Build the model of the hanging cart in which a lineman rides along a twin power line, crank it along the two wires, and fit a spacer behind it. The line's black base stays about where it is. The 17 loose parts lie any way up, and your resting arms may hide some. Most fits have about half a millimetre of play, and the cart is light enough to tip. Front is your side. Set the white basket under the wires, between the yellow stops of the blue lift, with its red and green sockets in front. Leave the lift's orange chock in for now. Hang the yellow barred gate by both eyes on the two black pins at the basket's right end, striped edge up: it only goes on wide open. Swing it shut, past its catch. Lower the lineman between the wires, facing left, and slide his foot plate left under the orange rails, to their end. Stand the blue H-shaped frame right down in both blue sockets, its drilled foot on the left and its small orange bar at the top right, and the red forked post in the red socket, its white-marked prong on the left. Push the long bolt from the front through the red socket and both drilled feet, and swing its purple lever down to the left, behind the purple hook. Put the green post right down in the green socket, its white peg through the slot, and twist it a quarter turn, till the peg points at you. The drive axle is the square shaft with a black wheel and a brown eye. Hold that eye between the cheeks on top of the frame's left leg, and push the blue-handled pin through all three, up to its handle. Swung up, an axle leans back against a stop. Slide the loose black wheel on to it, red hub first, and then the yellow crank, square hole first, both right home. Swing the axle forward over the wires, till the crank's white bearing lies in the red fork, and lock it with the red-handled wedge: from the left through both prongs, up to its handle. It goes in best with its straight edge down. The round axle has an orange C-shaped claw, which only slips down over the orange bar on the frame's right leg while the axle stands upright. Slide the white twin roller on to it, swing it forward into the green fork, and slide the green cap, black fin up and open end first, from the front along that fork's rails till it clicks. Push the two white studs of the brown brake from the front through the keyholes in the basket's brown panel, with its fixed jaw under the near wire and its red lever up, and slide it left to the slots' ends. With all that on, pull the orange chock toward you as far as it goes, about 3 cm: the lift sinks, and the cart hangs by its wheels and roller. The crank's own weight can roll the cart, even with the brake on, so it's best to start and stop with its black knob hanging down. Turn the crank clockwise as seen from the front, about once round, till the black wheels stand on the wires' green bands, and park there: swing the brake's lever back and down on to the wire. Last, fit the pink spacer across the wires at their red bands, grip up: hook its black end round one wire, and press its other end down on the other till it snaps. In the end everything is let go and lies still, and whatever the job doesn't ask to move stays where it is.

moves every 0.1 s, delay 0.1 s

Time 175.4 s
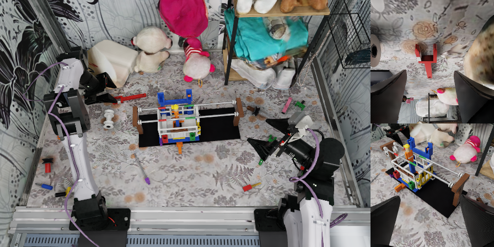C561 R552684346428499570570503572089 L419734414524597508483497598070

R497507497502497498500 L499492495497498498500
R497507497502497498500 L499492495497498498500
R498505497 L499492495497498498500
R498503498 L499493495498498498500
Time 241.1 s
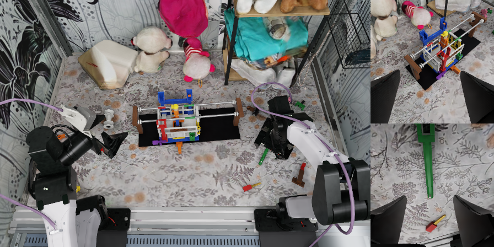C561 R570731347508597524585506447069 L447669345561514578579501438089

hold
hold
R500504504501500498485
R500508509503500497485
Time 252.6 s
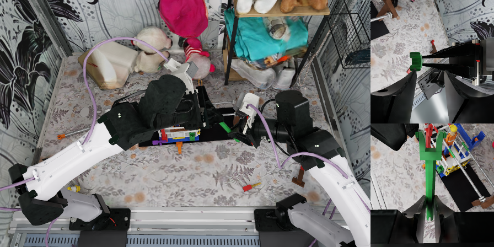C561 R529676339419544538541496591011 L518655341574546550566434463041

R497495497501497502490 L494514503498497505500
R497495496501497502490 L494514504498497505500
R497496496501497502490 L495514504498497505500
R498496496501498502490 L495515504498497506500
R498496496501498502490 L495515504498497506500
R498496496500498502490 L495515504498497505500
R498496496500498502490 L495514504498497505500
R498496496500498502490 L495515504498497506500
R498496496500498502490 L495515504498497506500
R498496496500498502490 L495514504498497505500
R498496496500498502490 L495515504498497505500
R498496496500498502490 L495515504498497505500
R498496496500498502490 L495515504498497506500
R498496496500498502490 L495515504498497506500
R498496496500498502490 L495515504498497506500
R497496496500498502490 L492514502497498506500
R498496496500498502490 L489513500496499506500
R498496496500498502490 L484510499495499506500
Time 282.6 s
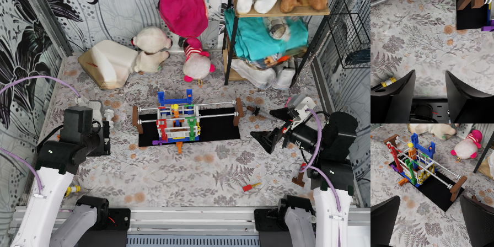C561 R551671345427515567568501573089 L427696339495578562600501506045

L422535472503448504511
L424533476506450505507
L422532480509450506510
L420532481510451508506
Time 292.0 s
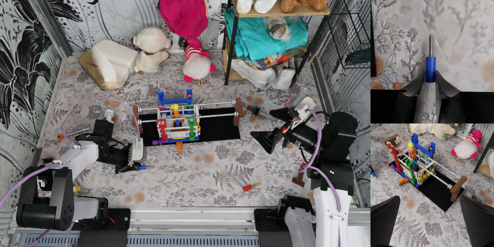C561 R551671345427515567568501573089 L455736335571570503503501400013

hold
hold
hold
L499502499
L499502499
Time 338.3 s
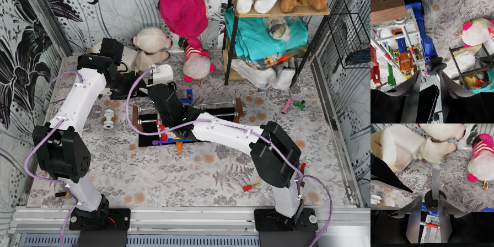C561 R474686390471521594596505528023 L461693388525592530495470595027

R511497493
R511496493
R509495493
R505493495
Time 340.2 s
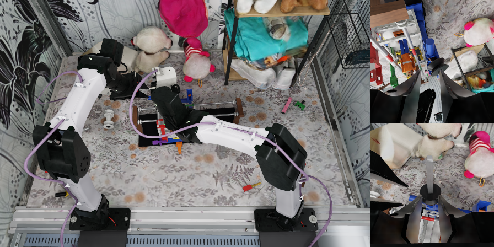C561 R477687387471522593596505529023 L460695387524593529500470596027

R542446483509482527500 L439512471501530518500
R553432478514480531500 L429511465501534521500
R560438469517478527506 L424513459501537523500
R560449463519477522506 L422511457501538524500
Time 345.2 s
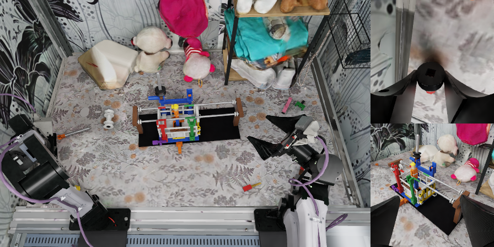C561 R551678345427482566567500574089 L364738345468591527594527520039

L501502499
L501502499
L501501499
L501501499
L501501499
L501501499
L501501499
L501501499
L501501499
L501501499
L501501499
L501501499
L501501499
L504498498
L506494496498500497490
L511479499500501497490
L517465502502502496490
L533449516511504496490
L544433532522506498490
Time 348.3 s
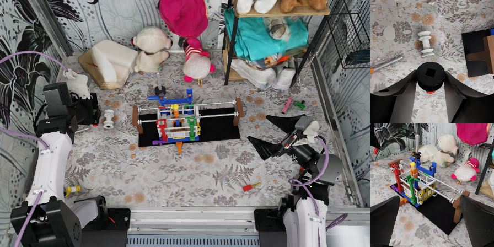C561 R551678345427482566567500574089 L421694373512562578599497487039

L576418539529528484490
L578421536527529483490
L577421534525530483490
L576420531525530483490
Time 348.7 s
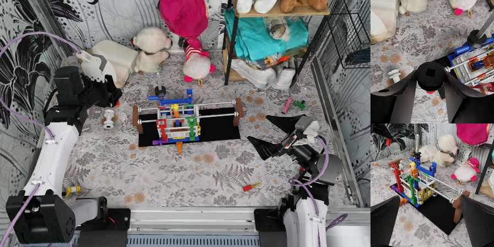C561 R551678345427482566567500574089 L442680384539544581592487463039

L570423528524529484490
L565427525522527485490
L556433521520523488490
L549437518519521489490
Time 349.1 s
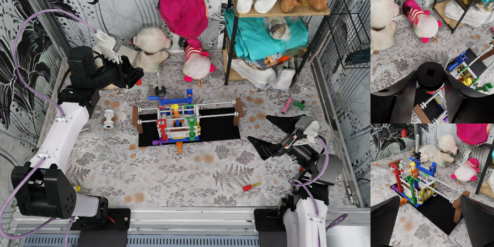C561 R551678345427482566567500574089 L461669395563528573578480441039

L540448512517517491490
L533458509516515492490
L523470503513510495490
L516477500512508496490
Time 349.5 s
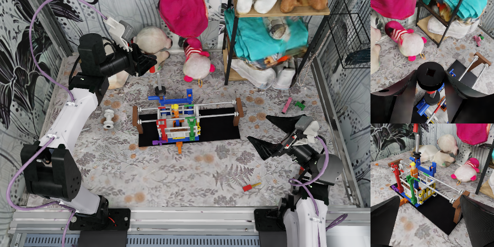C561 R551678345427482566567500574089 L471664402573519565568478430039

L511476496511505497490
L508476495511505498490
L507479494510504498490
L507482493508504499490
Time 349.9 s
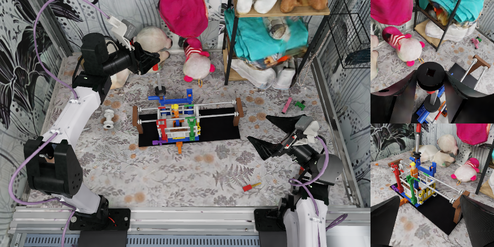C561 R551678345427482566567500574089 L473664404575516564566479428039

L507483493508504499490
L507482493507504499490
L507482493507504499490
L506482492507504499490
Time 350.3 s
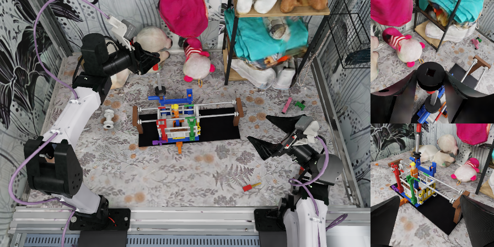C561 R551678345427482566567500574089 L473664404575515564566479428039

L506483493507503499490
L504485494506502499490
L501488495504501499490
L499490495
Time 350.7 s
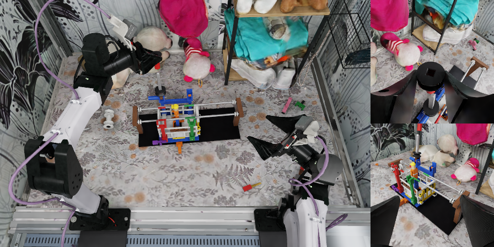C561 R551678345427482566567500574089 L475662403577512563564482425039

L499491496
L498494497
L498498499
L499502501
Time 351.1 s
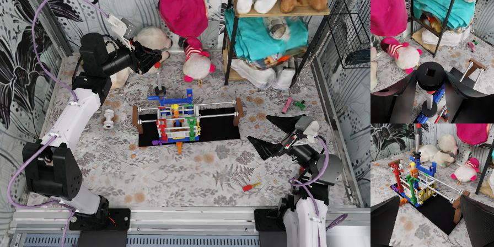C561 R551678345427482566567500574089 L475658402578509562563484424039

L499504502
L499504502
L499504502
L500504501
L500504501
L500504501
L499504501
L500504501
L499505501
L499506501
L499509500
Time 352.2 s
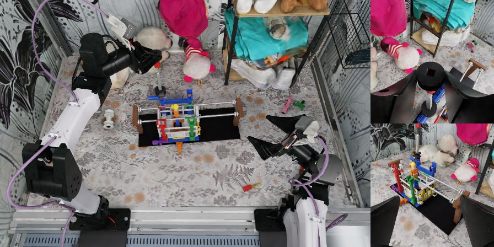C561 R551678345427482566567500574089 L475659401578510562563483424039

L500511499
L500511499
L500507499
L499501500504500500490
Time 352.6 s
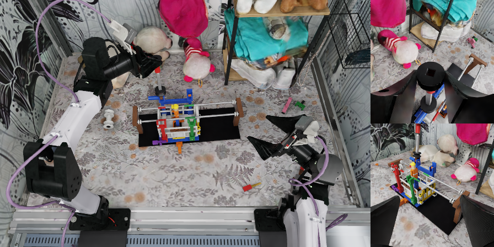C561 R551678345427482566567500574089 L475664401577513562563480425039

L500497500505500500490
L500493501505500500490
L500492500505500500490
L499491500505500500490
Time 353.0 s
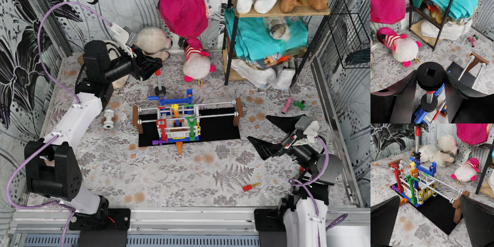C561 R551678345427482566567500574089 L474667401577513562563480425039

L499491500504500500490
L500491500504500500490
L500491500504500500490
L500491500504500500490
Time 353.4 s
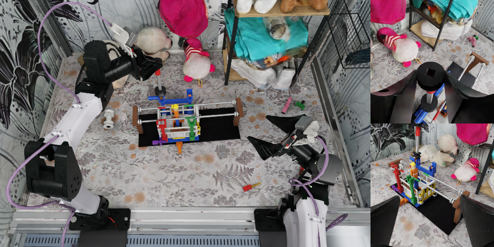C561 R551678345427482566567500574089 L474667401577513562563481425039

L500492500504500500490
L500493500503500500490
L500494499
L499496500
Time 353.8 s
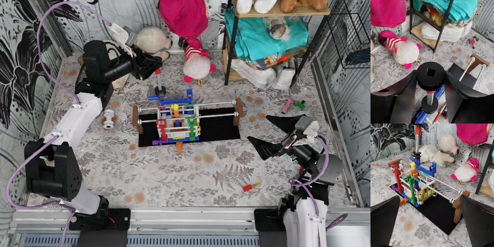C561 R551678345427482566567500574089 L475665401578511562563482425039

L500497500
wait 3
L500500500
L500501500
L500502500
L500504500
L500505499
L500506499
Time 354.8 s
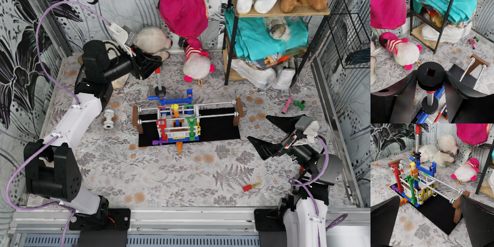C561 R551678345427482566567500574089 L475664401578510562563483424039

L500508499
L499510498
L499510498
L499509498
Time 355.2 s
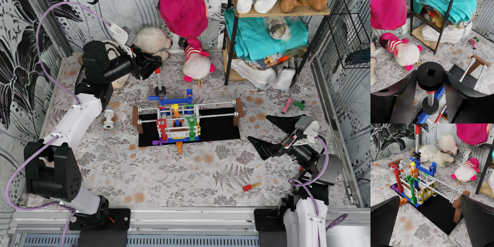C561 R551678345427482566567500574089 L474665401578510562563484424039

L500507498
L500506498
L500506498
L500506498
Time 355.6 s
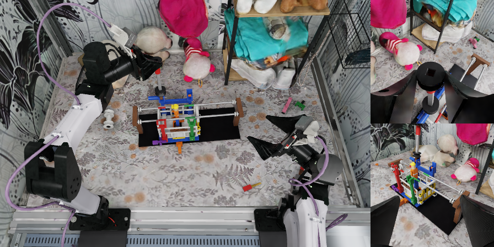C561 R551678345427482566567500574089 L474666400578510562563484424039

L500505499
L500503499
hold
hold
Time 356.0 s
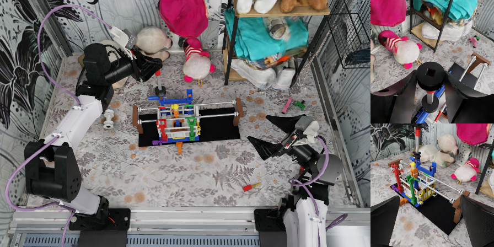C561 R551678345427482566567500574089 L474667400578510562563483424039

hold
hold
L500501500500499500509
L500502500
L500504499501498500500
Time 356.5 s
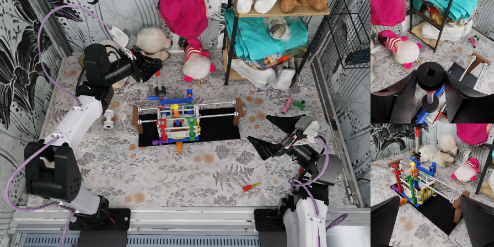C561 R551678345427482566567500574089 L474667400578510562563483424039

L500506499502498500500
L500508498502497501500
L501507499503497501500
L501506499503497501500
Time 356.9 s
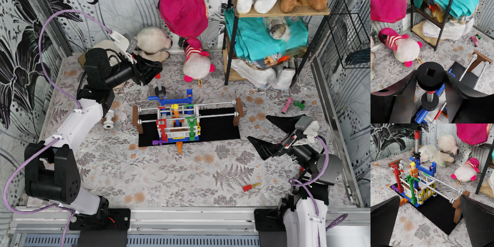C561 R551678345427482566567500574089 L474670399577510563564484425040

L501505499503497501500
L500504499502498501500
L500503500
L500502501
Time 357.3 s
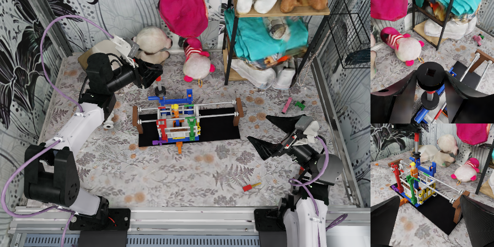C561 R551678345427482566567500574089 L474671398575510565566486426040

L501502501
L501502501
L501502501
L500502501
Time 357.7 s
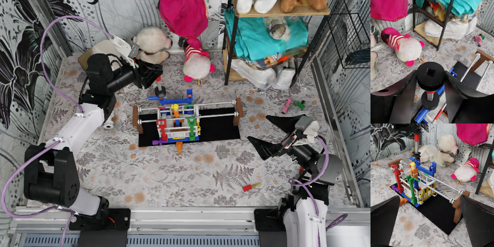C561 R551678345427482566567500574089 L474671398575509565566486426040

hold
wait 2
L500503500
L500505500500499500500
L501508499
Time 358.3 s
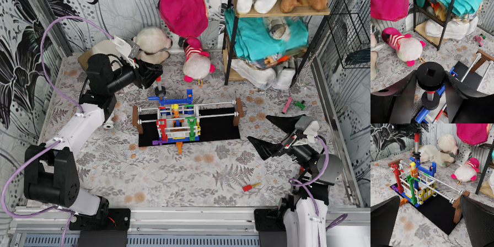C561 R551678345427482566567500574089 L474672398575510566566487426040

L501511499
L500512498
L500511499
L500511499
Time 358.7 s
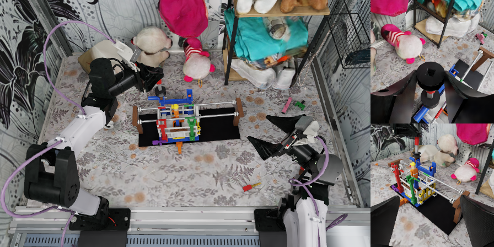C561 R551678345427482566567500574089 L475676397574510566567487427040

L501511499501500499500
L501512499
L501513499
L501513499
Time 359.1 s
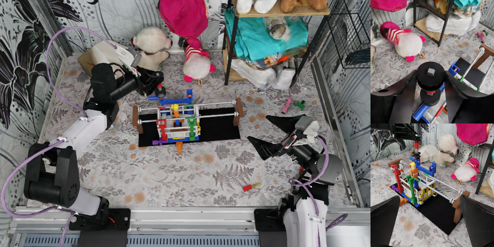C561 R551678345427482566567500574089 L474679396574509566567487427040

L501514500
L501513500
L501512501
L501510502
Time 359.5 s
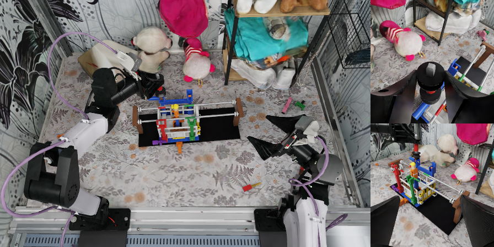C561 R551678345427482566567500574089 L474681395574508567567488427040

L501508502
L501508503
L501508503
L501508503
L501508502
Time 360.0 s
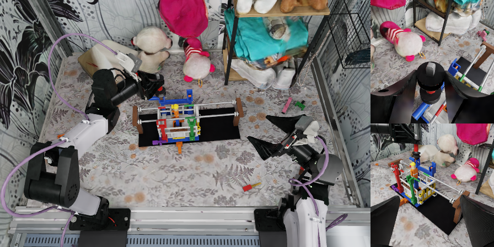C561 R551678345427482566567500574089 L475682395574507567567489427040

L501507502
L501504501
hold
L501502500
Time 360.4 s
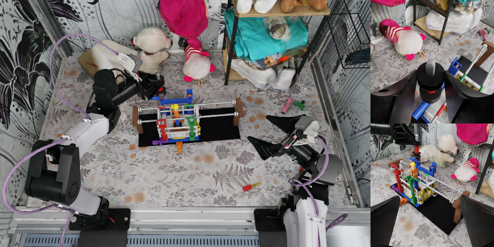C561 R551678345427482566567500574089 L475683396574508567567488427040

hold
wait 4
L500502500499500500515
L500501500499500500515
L500501500499500500512
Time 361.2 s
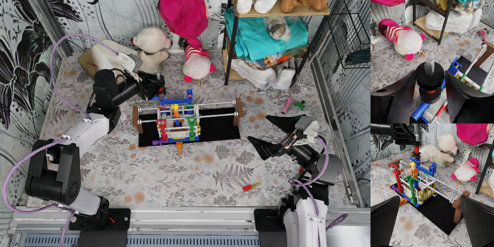C561 R551678345427482566567500574089 L475684396574508566567487427048

hold
L499497500
L499497500
L496496498
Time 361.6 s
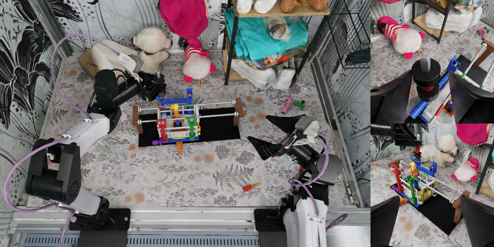C561 R551678345427482566567500574089 L475685396574509566567486427054

L493494495
L487489489501501500500
L482485482
L478481479
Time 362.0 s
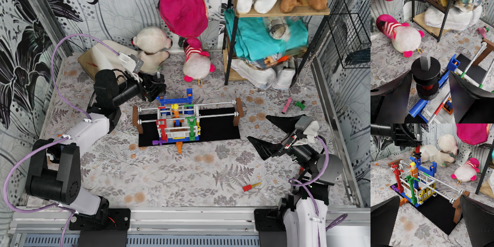C561 R551678345427482566567500574089 L474685395574510566567485427054

L478480478503500500500
L484485482
L488493486
L492499491
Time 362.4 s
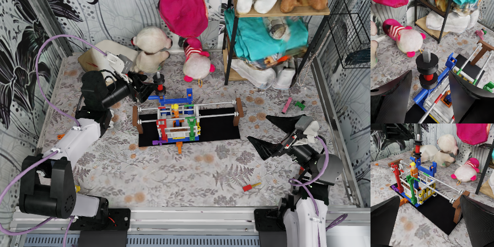C561 R551678345427482566567500574089 L469678391574508567567487427054

L495502493
L496502494
L496500495
L496499495
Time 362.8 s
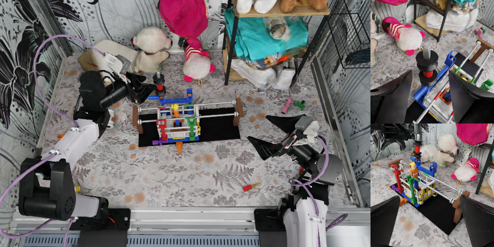C561 R551678345427482566567500574089 L468679390574509567567486427054

L496499495
L497498496
L498497497
L499498499
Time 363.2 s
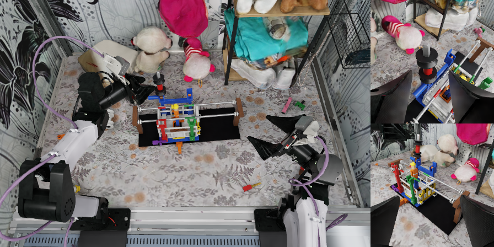C561 R551678345427482566567500574089 L467679389574509566567486427054

hold
hold
hold
hold
